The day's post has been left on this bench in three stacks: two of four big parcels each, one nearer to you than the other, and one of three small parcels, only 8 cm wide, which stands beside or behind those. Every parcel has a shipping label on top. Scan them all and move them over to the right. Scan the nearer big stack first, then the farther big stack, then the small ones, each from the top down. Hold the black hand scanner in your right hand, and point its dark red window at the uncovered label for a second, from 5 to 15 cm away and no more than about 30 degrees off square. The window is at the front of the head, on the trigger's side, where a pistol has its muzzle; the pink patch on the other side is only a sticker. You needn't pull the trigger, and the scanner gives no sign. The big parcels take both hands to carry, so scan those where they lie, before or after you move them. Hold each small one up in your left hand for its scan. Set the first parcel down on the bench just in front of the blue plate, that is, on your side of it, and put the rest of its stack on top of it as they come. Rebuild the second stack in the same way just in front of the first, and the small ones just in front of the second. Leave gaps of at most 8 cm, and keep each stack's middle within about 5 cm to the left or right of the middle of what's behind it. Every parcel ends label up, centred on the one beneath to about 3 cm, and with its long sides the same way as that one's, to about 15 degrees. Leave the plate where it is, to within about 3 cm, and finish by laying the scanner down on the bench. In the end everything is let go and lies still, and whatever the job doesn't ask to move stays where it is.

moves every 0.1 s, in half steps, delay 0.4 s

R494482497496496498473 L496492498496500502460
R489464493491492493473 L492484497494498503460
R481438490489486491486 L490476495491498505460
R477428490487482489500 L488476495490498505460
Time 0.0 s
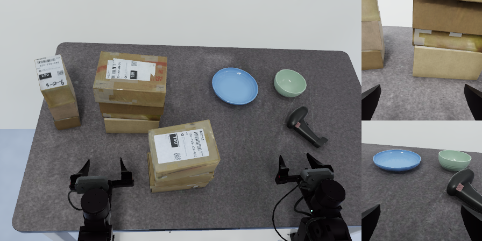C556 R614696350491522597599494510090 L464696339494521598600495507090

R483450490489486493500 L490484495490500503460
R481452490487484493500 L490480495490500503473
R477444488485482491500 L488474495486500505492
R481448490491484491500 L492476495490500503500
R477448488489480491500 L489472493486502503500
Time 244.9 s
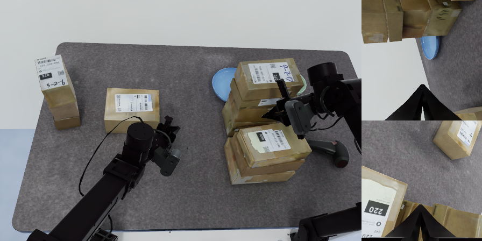C556 R573660364440578521455446571000 L514678360562534570475594476000

R448500523510504503500 L467502505
R450506526510506505500 L465502507498500502500
R437512531511508507500 L453502510498498502500
R425516535513508509500 L445506513498496502500
R452506526509506507500 L470506503
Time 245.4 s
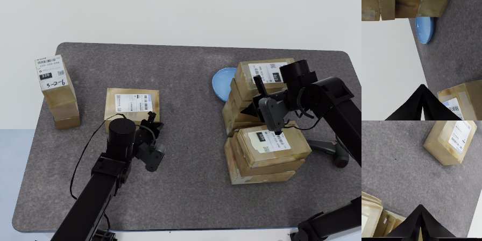C556 R559661367442577525455443569000 L503679363557537573474593473000

R453508528511508509500 L467506505498500502500
R443518533513510509500 L451506512498498500500
R439522533511510511500 L447508513498496500500
R444522537513510513500 L447512513498498500500
R444522541513512513500 L442514515498500500500
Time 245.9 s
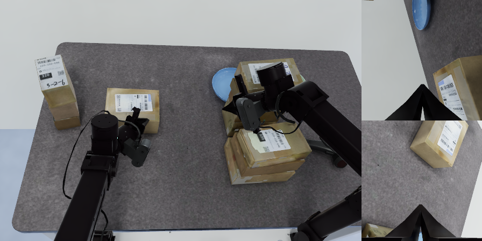C556 R547665372441574532459439568000 L491679366553538576474592472000

R449520536513510513500 L451512514500500500500
R451522536513510513500 L453514512
R450526540513512515500 L446516517502502498500
R455524534511510515500 L453516514
R459526534513510515500 L455518514502504498500
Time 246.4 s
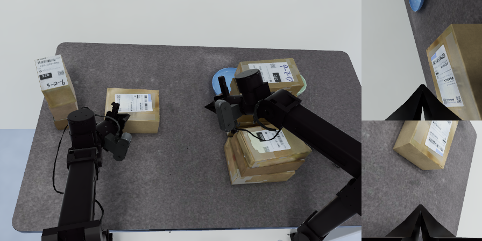C556 R536673379441569541468433566000 L476682371549539578476592469000

R456528540515512517500 L450522518504504496500
R461528537513510515500 L454524516504504496500
R463528537513510515500 L461526515504506496500
R465526537513510515500 L462526517504508496500
R467528533511510515500 L465528513504508496500
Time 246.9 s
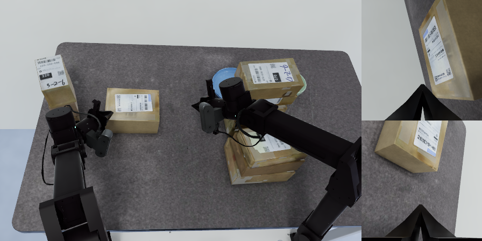C556 R527682385440562550478426564000 L462687376548538579477593470000

R476512522509506511500 L483516507502506498500
R480506518509506511500 L492512503502506498500
R480506518509506511500 L492512503502506496500
R482512517507504509500 L490518503500506496500
R485510515505504509500 L494514503500506496500
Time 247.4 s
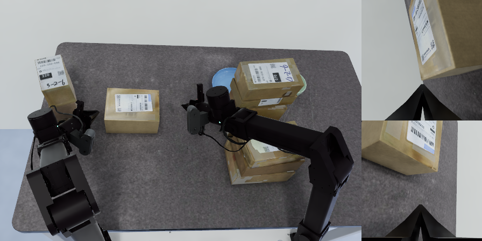C556 R521692392440555558488422561000 L451694380550535580478594472000

R485504513507502509500 L498510502500506498500
R487502513507502509500 L498508500
R487502511505502509500 L498510500
R487504511505504507500 L498512498500504496500
R487504511505504507500 L498512498500504496500
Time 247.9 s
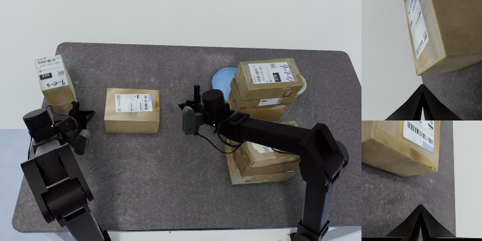C556 R519696395440551562493420560000 L448696382552533579479594474000

R487496507505502507500 L500506498
R490490505505500507500 L504502496
R491488505505500507500 L506502497
R492488503505500507500 L506502497
R492490503504500504500 L506502497
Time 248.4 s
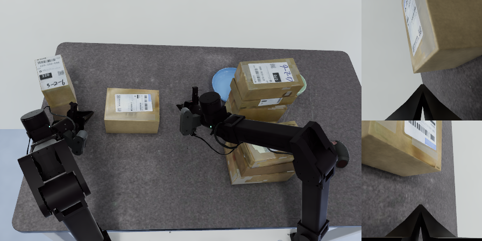C556 R518700397441549564496419559000 L446698383552532579478595476000

R492492503 L506502497
R494494501 L504504496
R496494502 L504502498
R498496502
hold
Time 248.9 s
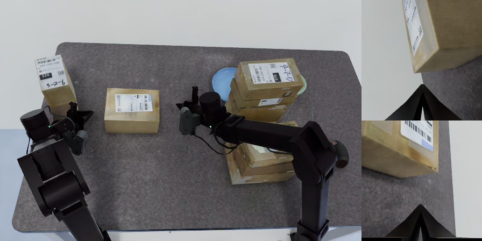C556 R517699398440548565497418558000 L446698383553532579478595476000

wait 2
R492510499 L503510506
R484522499498498502500 L507520515
R474534498 L511532529
R466538499498498504500 L513538539
R456532498 L514534545500494500500
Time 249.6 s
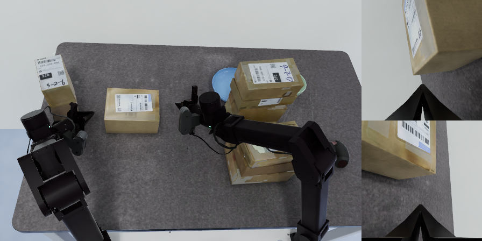C556 R516698398440546565498418557000 L447699383554532578479595476000

R458524498 L512524545500494500500
R466516499 L508516541
R480510500 L501510528
R482504500 L504506522
R480500500 L506504519
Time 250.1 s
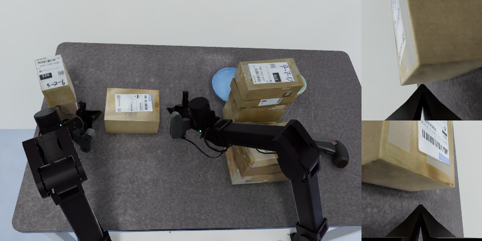C556 R509706397438547563498419558000 L451707390555532577479595476000

R484502499 L505502514
R490506495496500500500 L507502507
R485504491498496502500 L512502503
R481504486498492504500 L516502499
R477504484500490504500 L522500498
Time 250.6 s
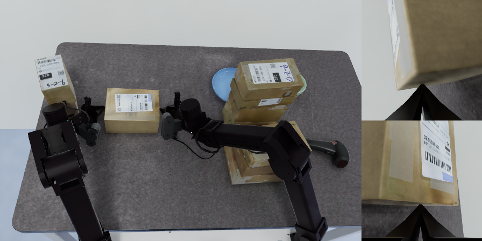C556 R503707398438545564500418557000 L453709396553532578479595475000

R472502481499488506500 L526500496
R475500484500490504500 L524500496
R477500484498490504500 L524500496500506496500
R478500482498490504500 L525500494500508496500
R480498482498488504500 L523500494500508496500
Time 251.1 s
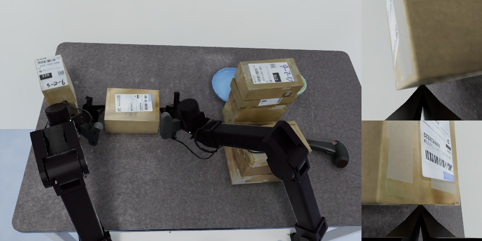C556 R503708398439545565501418557000 L453709396550533580479594475000

R478498482498488504500 L523500494500508496500
R478498482498488504500 L525500494500508496500
R480498482498488504500 L523500494498508496500
R480498482498490504500 L521500494498508496500
R480498482498490504500 L521500494498508496500
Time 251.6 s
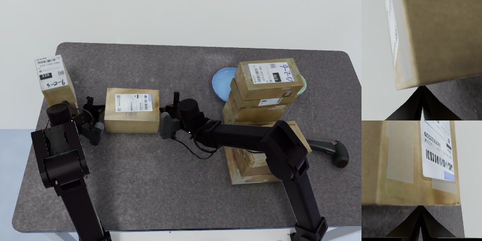C556 R502708399439545566501418557000 L453709396549533581479594475000

R482498482498490504500 L521500494498510496500
R482498482498490504500 L520500496498510496500
R482498482498490504500 L520500496500510496500
R482498482498490504500 L521500494500508496500
R482498482498490504500 L521500494500508496500
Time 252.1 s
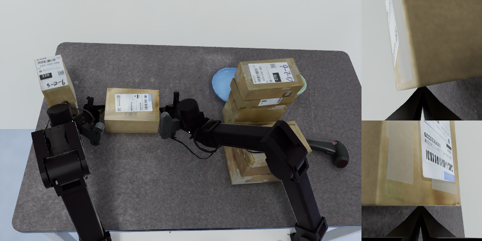C556 R502708399439545565501418557000 L454709396549533581479594475000

R482498482498490504500 L521500494500510496500
R482498482498490504500 L521500494500510496500
R482498482498490504500 L521500494500510496500
R480496482498490504500 L523498494500510496500
R478494482498490504500 L525496494500510496500
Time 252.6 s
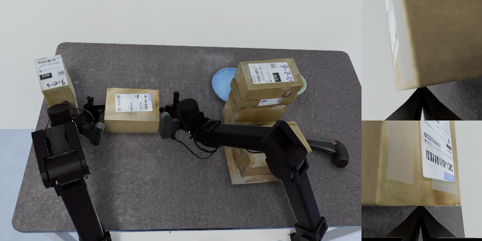C556 R502708399439545565501418557000 L453709397548533581479594475000

R480480482500490504500 L523484494500510496500
R480466482501490506500 L523474494500510496500
R480446482503490508500 L522458496502510496500
R477426484505490510500 L520442498504510496500
R475428486507490513500 L518454500506510497500
R475440490507490513500 L516474499504508496500
R475454490507492511500 L516488497502510496500
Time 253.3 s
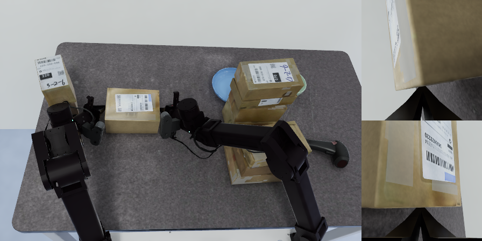C556 R503708398440547565500419558000 L454708396549534580480594472000

R475456490507492511500 L516488497504510496500
R475452492507492513500 L516486497506510499500
R475452492507492513500 L516486499506510499500
R475456492507492511500 L516488497504510496500
R477460492507492511500 L516488497504510496500
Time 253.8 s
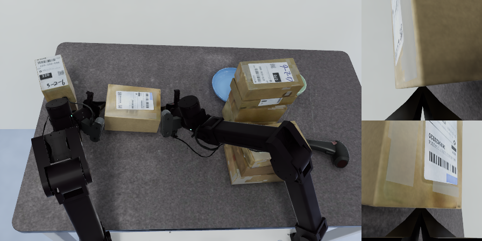C556 R503705398440548564499420559000 L454703396549534580480594472000

R477460492507492511500 L516490495504510496500
R477460492507492511500 L516490495504510496500
R477460490507492511500 L516490495504510496500
R477460490507492511500 L518490496504510496500
R477460490507492511500 L518490496502510496500
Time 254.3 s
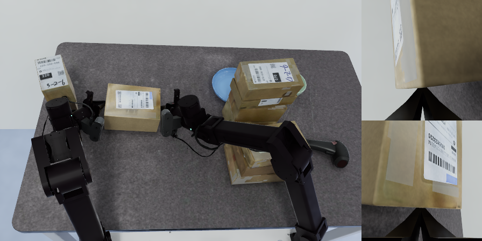C556 R503704398439548564499419559000 L454702396549534581479594473000

R477462492507492511500 L516492495502510496500
R477462492507492511500 L518492496502510496500
R477462490507492511500 L518492496502510496500
R477462492507492511500 L518492496502510496500
R477462492507492511500 L516492495502510496500
R500500500500500500500 L500500500500500500500
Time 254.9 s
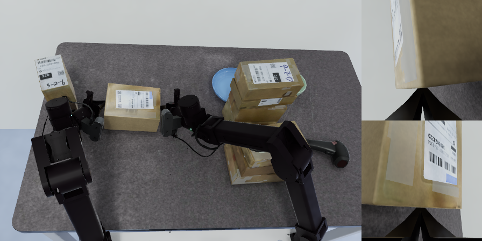C556 R503704398439547564499419559000 L454702396549534581479594473000

hold
R498496500
R496492502
R496490502 L500496502
R496490502 L500496502
R496490502 L498496502
R496490502 L500496502
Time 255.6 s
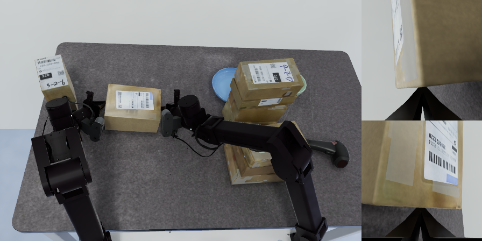C556 R503705397440549563498420560000 L454702396549534580480594473000

R496490502
R496492502
R498492502
R498494500
R498494500
R498496500
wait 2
R490476495504498502500 L509496495500500496500
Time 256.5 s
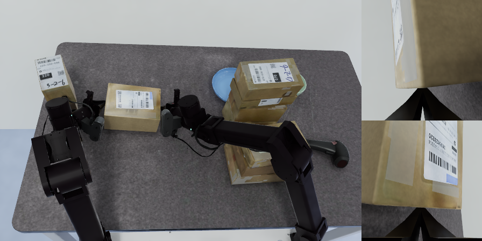C556 R503704398439548564499419559000 L454702397549534581479594473000

R481454492506496505500 L517492491501498492500
R492444481506494505500 L530478483501500492500
R503442466505492507500 L542468476501506494500
R512458453501490506500 L557466467500514496500
R517474447500490504500 L564474460500518496500
R519482443498488504500 L566478458500520496500
R519482443497488506500 L566478458503522494500
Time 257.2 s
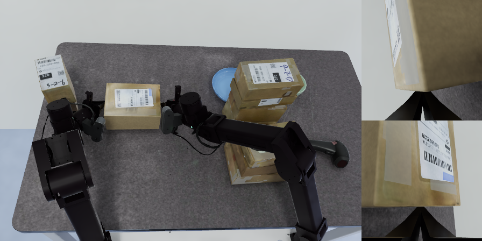C556 R504697397439545566501418557000 L455700395545533583482595472000

R517486445497486506500 L562480459505520494500
R512490451497486506500 L556482463503520494500
R506496454496486504500 L549480470505518494500
R499500464496486504500 L540482477505518494500
R497504468494488501500 L538484479505516494500
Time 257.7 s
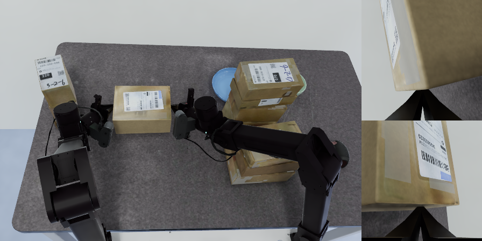C556 R512690389438542566503417555000 L464695387549533581481594473000

R497506468494488501500 L538484479504516496500
R499506468494488501500 L538484481504516496500
R499508468494488499500 L536486481504516496500
R497508470494488499500 L534486481504514496500
R497508470494488499500 L534484483504514496500
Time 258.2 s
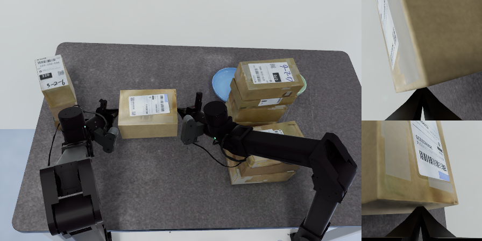C556 R517688385437540566504416554000 L469694383551533579481594473000

R497510472494488499500 L531486485504514496500
R492512473494488499500 L529486489504512496500
R488512477494488499500 L525488490504512496500
R486512479494488501500 L523486492504512496500
R486512479494488501500 L523486494505512494500
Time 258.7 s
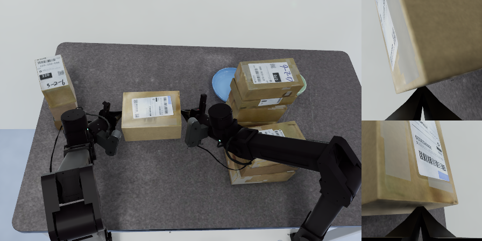C556 R520687382437540566504416554000 L471693380553533578481594473000

R486512479494488499500 L523486494504512496500
R486512479494488499500 L523486494506512497500
R486512479494488499500 L523486494506512497500
R486512479494488499500 L523486494506512497500
R486512479494488499500 L523486494504512496500
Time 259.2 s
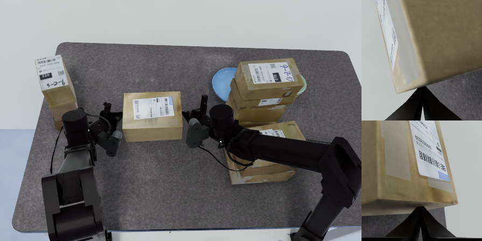C556 R520687382437540566504416554000 L472693380553533578481594473000

R486512479494488499500 L523486494504512496500
R486512479494488499500 L523486494504512496500
R486512479494488499500 L523486494506512497500
R486512479494488499500 L523486494506512497500
R499502466492488497500 L534470483504512496500
R512492453488488495500 L545456472501512494500
R530474436488488495500 L562434457501510494500
R541468427487488493500 L575422448501510494500
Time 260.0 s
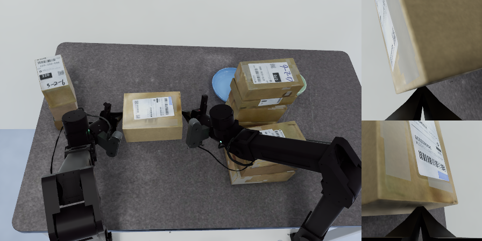C556 R520687382437540566504416554000 L472693379553533578481594473000

R551464424487488493500 L585414447503510494500
R557466425485490493500 L589414450505512494500
R554478435485488493500 L586422460505514494500
R547488444486488495500 L581428467507514495500
R541498447484486495500 L575434471509512495500
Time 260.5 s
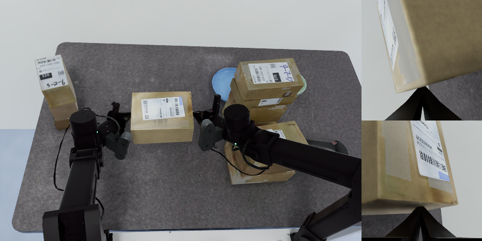C556 R529676374437541566503417555000 L481682372552534578481594472000

R543496450486484495500 L575434473511510493500
R544494452486484497500 L578432477511510493500
R538494455488484497500 L572432480513510493500
R538496455488482499500 L574434481513508491500
R542498458488480499500 L580434481513508491500
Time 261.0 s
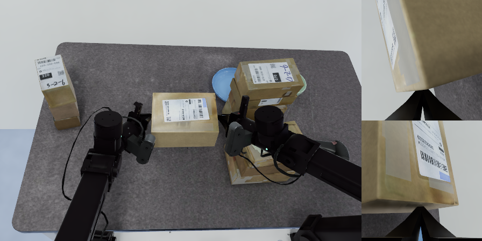C556 R545664365440544567503418557000 L496670364553535577480594471000

R534500459488480501500 L572436484513508491500
R534502461488478501500 L573440487513508489500
R540502461486478501500 L581440487515506489500
R533502463488478501500 L575440489515506487500
R533502463488478503500 L577438491515506485500
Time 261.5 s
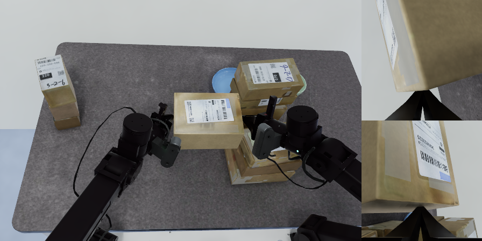C556 R560657360440545567503418557000 L511663360553534578480594472000

R539502463488476505500 L585438492515506485500
R525508464488478505500 L571442494516506483500
R523510462487476507500 L569442494514506483500
R531510463483474509500 L579438495516504481500
R540512461483476509500 L587440496516502481500
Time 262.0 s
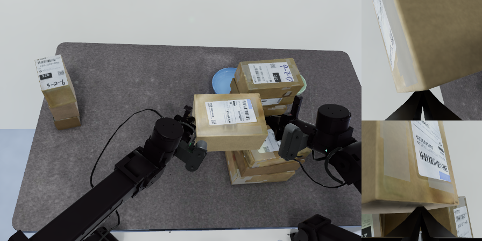C556 R572653358440545566502418558000 L524660357551534579478594473000

R538514461483476511500 L585442498514500479500
R536520461483476513500 L582444499514500479500
R534520461483476515500 L580444501516498477500
R529520462482478517500 L576446503514498477500
R523520464482480518500 L572444504514496475500
